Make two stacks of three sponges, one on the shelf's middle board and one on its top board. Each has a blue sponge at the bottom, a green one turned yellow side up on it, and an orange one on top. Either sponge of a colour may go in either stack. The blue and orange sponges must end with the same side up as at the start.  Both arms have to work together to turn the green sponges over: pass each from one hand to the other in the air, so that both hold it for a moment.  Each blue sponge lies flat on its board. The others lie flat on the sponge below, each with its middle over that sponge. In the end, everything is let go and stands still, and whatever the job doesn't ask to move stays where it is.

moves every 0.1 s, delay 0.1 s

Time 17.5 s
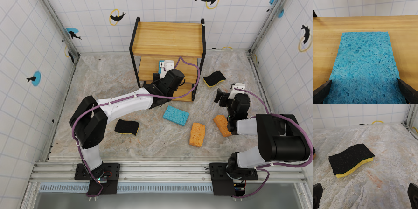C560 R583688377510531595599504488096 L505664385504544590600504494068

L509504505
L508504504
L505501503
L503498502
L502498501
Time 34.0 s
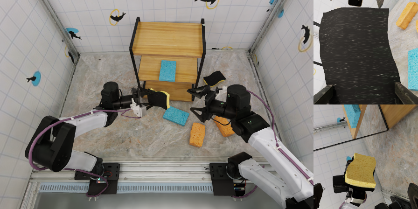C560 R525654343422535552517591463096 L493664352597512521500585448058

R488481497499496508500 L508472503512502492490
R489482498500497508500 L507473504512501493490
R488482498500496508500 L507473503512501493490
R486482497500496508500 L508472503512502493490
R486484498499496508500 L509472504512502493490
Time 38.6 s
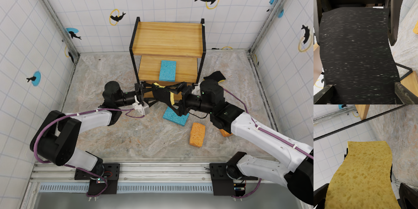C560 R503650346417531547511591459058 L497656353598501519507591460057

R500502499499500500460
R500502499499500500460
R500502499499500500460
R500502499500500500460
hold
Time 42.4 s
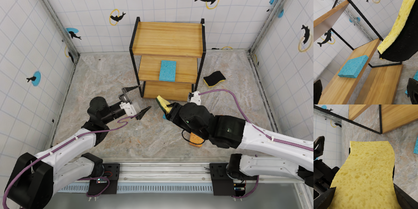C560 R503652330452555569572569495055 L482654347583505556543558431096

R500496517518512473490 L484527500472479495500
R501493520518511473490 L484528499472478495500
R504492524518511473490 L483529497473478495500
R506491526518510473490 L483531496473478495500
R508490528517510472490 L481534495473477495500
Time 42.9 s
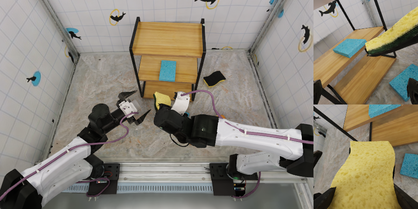C560 R499652336472552581587548498055 L479658344572516568559536428096

R509490529517509471490 L480535494474477495500
R510489530517509472490 L480533494475477495500
R512489529516509473490 L479530495477477496500
R513489526513508478490 L482525498482481497500
R512487523512507481490 L483517500486483497500
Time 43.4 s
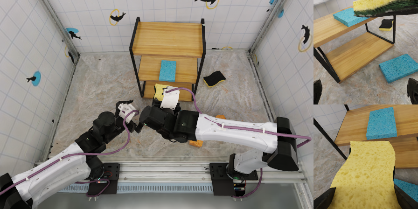C560 R499651344491544589598522499055 L475668339558533575575514435096

R510487520510506484490 L486510501489485497500
R508488518510506486490 L489505501491488497500
R505489517509506489490 L491500501493489496500
R505489516509506490490 L493495502495490496500
R505489516508506491490 L495491502497492495500
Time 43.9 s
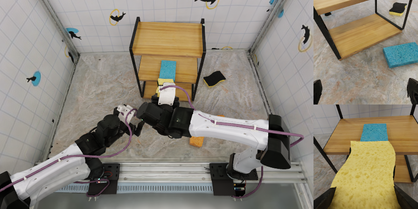C560 R501650349499539592600507498055 L471674338549543576583506444096

R505488515508505492490 L496489503498492495500
R504489514507505493490 L496489503498493495500
R504490511506505495490 L498488503499494496500
R503492509505505496490 L499487504500496497500
R503492507505505497490 L500487504501497497500
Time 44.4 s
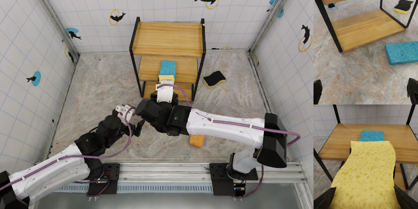C560 R501649352503536593600500497055 L470675337545546576585502448096

R504492507505504498490 L500487504502497497500
R504493506504504498490 L501488504502497497500
R504494506504504499490 L501489504502498498500
R504495505503504499490 L501493503
R502496503502503499490 L500497502
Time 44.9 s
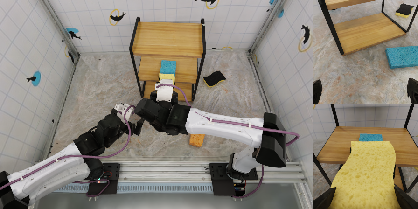C560 R502648353505533594600499495055 L470672338545544578587500450096

R501497502 L500499501
hold
R502502499
R501502499
R501502499
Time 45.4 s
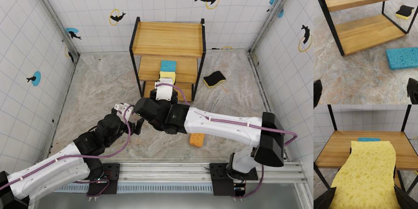C560 R502647353507531595600500493055 L470671338545544578587501450096

R501502499
R501502499
R500502499
hold
hold
hold
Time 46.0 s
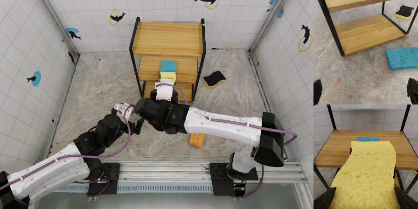C560 R502647353507532595600499493055 L470671338545543578587500450096

hold
R500505514
R502509528500498501490
R502513540
R499516544499496501490
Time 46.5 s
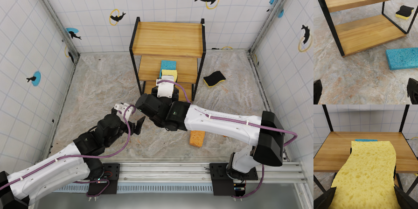C560 R506649362511532594599499489055 L470671338545543578587500450096

R493514543499493501490
R491512541499492501490
R490509528500492501490
R490508524500493502490
R489506522500493502490
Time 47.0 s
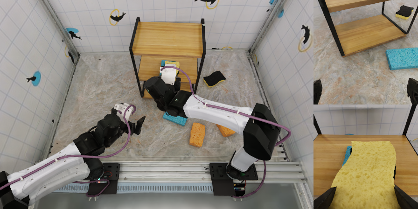C560 R506653375510533594600498490055 L470671338545543578587500450096

R492506523500494502490
R493503522501495502490
R490497515502495503490
R488496510503495504490
R488497508503495504490
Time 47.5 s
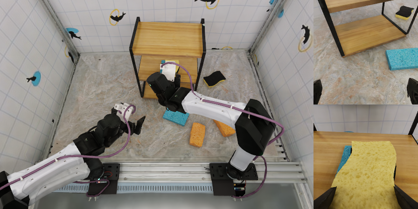C560 R507657381509535593600496492055 L470671338545543578587500450096

R490499508503495504490
R492503507502496504490
R493505507502496503490
R493509506501496502490
R494509505501496502490
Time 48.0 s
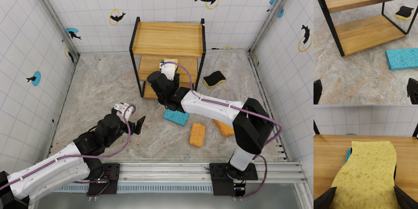C560 R506657383508533594600499492055 L470671338545543578587500450096

R495508503501496502490
R495506502501496501490
R495504501500496501490
R495504501500496501490
R495504501500496501490
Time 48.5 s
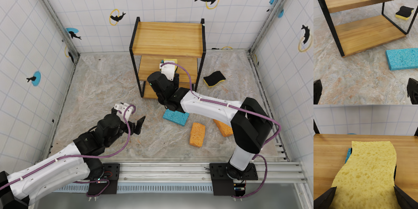C560 R506659383506533594600499494055 L470671338545543578587500450096

R496504501500497501490
R497502501
R498500501
hold
hold
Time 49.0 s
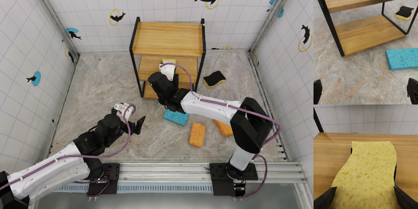C560 R504659384504533594600500496055 L470671338545543578587500450096

hold
hold
R500501500500501500540
R500501500500501500540
R500500500500501500533
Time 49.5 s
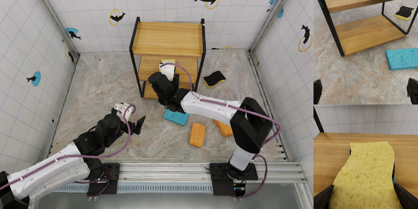C560 R504660384504533594600500496092 L470671338545543578587500450096

hold
R501498499
R501498499
R501498500
R501498500
R500492486
R499486472
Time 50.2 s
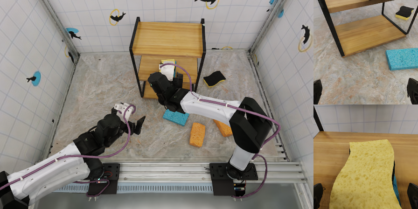C560 R505660383505534594600499495095 L470671338545543578587500450096

R501481462499501501500
R501478452498500502500
R507477450497502503500
R516487451495504503500
R522498451493505503500
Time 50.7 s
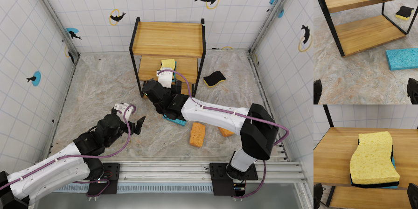C560 R501656368502536593600502497095 L470671338545543578587500450096

R526503453492505503500
R530508454491505503500
R533511455491505503500
R535513456491505502500
R535515456491505502500
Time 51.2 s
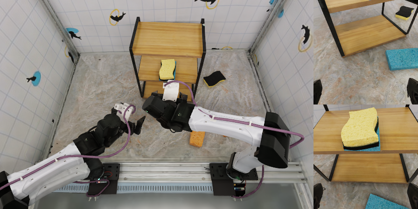C560 R508659352503546589600507493095 L470671338545543578587500450096

R535517457491505501500
R536518459491506501500
R537520460491506500500
R537521461492506500500
R538522461492506499500
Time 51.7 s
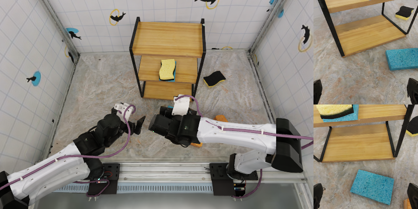C560 R517667336506554584599509487095 L470671338545543578587500450096

R539523462492507498500
R540523463492507498500
R541523464492507497500
R542524466492508497500
R541524468492508496500
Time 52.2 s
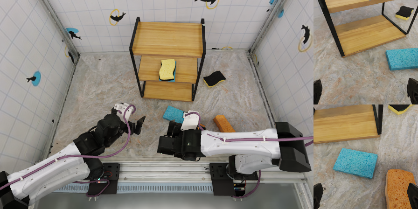C560 R525677324510560579598508481095 L470671338545543578587500450096

R540522471492508496500
R534515477494507496500
R531514483494507495500
R529513487495506495500
R529514488495505493500
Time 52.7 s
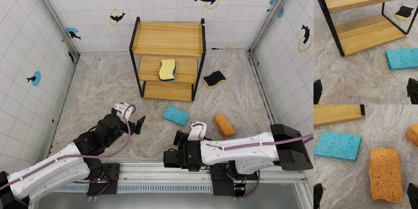C560 R532686316515566574596508473095 L470671338545543578587500450096

R527512489495504493500
R524509491496503493500
R522507492496503493500
R520507494496502493500
R519507496497502492500
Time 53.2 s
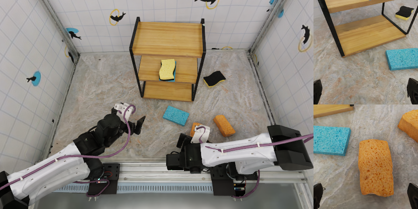C560 R535689314518568571595507470095 L470671338545543578587500450096

R519509497497502492500
R517509497497502493500
R515507497497501493500
R513504497497501494500
R513502498498501494500
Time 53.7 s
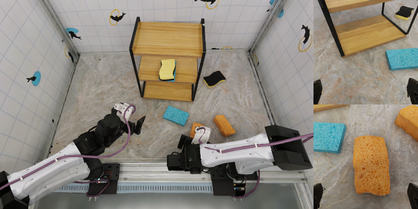C560 R536691314519569570595505469095 L470671338545543578587500450096

R514502498498501494500
R514501498498501493500
R515501498498501493500
R514501499499500493500
R513500499499500494500
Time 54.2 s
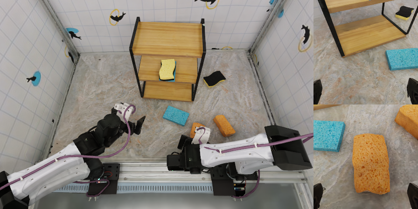C560 R537692313520570569595504469095 L470671338545543578587500450096

R510499500499500495500
R506498500500500497500
R503498500
hold
hold
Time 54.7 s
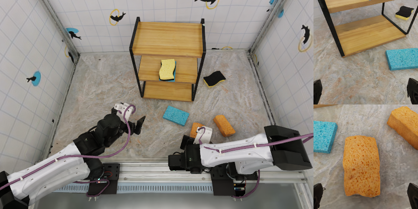C560 R540692313524569568595499468095 L470671338545543578587500450096

hold
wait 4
R500509509504498500500
R500517516507496499500
R498517516508496500500
R491516516508496501500
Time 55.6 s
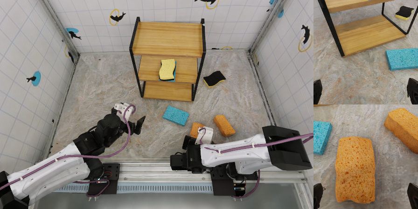C560 R543696315526566571595496469095 L470671338545543578587500450096

R487516514507496502500
R489516514507496502500
R490515512506497503500
R489512511506497503500
R489510509505498503500
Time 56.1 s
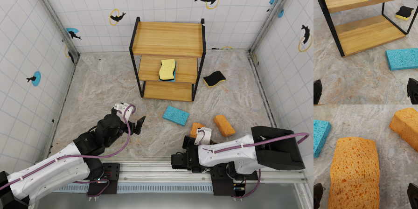C560 R543702319524562575596497472095 L470671338545543578587500450096

R490510508504498503500
R491509507504498503500
R493510506503499502500
R493508506503499502500
R493505505503499502500
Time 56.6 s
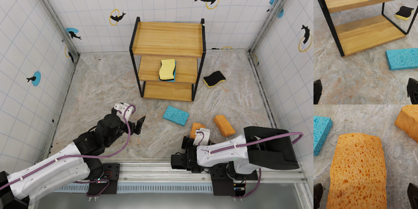C560 R542705319523562576596498473095 L470671338545543578587500450096

R493502505503499502500
R493501505503499502500
R494501505503499501500
R495501505503499501500
R496501504
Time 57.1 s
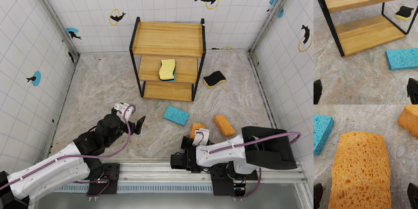C560 R541706320521561576597499474095 L470671338545543578587500450096

R497500503
R498500501
hold
hold
hold
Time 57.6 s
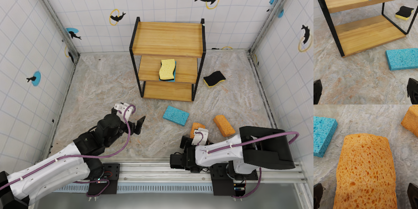C560 R540706321521560578597500474095 L470671338545543578587500450096

hold
R500500500500500500460
R500500500500500500460
R500500500500500500460
R500500500500500500460
R500500500500500500460
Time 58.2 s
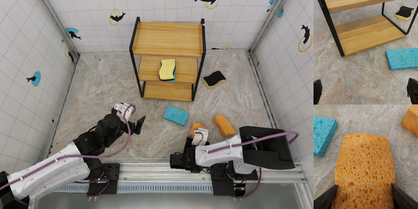C560 R540706321521560578597500474055 L470671338545543578587500450096

R500500500500500500460
R500500500500500500460
R496478501501498500490
R491457503502496500490
R481438507503493500490
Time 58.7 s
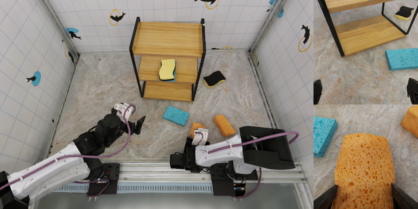C560 R540703321520560578597500475055 L470671338545543578587500450096

R474429510503492500490
R474432513503492496490
R475436514503492493490
R473438516503492493490
R471438517504493494490
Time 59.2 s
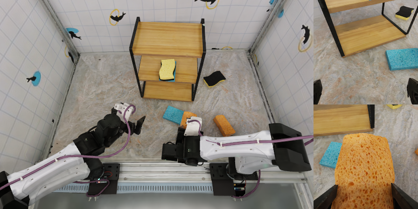C560 R524675326509557582599506485055 L470671338545543578587500450096

R471440519504494494490
R470443520504495493490
R471444522504496493490
R471443523504497494490
R473443527504498494490
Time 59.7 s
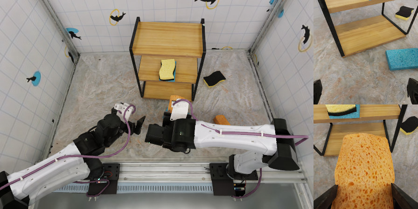C560 R509653335507552585599505489055 L470671338545543578587500450096

R475444529504498494490
R482453532504498494490
R489462532504498494490
R496477524503498495490
R497485516502498497490
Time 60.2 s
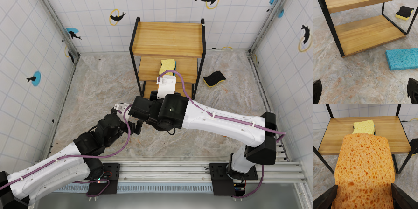C560 R503639347510548587599500489055 L470671338545543578587500450096

R495490507
R493490504502498502490
R493490504502499504490
R493490503502499505490
R493490503502500505490
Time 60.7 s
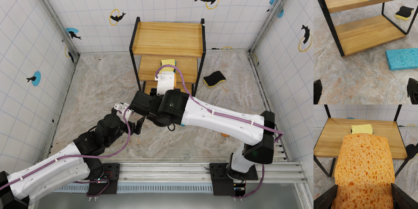C560 R504639348511548587599494491055 L470671338545543578587500450096

R493490503502500506490
R494491503502500505490
R496495502502500503490
R498497502
R499498501
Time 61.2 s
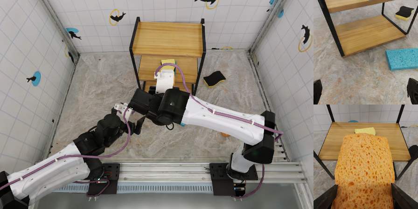C560 R502637348509547588600498491055 L470671338545543578587500450096

hold
hold
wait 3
R502504514
R504509528
R505514539
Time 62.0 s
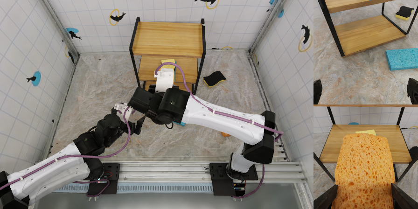C560 R504637354511545588599499488055 L470671338545543578587500450096

R504519540498497500490
R498517539497495501490
R495515537498494502490
R491511525498494502490
R490515522497493501490
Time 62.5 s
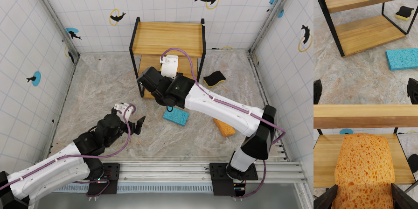C560 R508640369514545588599499485055 L470671338545543578587500450096

R489516521497493501490
R492516522497494501490
R493515518497495501490
R491518512496495501490
R490520507497495501490
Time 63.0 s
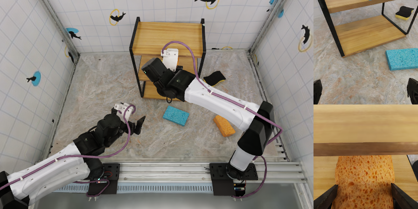C560 R508642378512545588599498487055 L470671338545543578587500450096

R490520505497495502490
R491520505497496502490
R492520505497496502490
R493520505497496502490
R493520502497496501490
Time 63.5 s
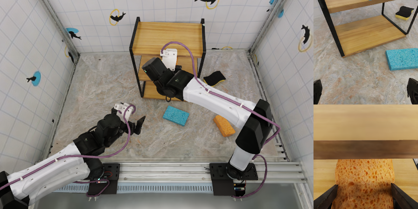C560 R508645380512545589599498488055 L470671338545543578587500450096

R492519501497496502490
R492517499497496502490
R492515499497496502490
R493514499497496501490
R493513499497496501490
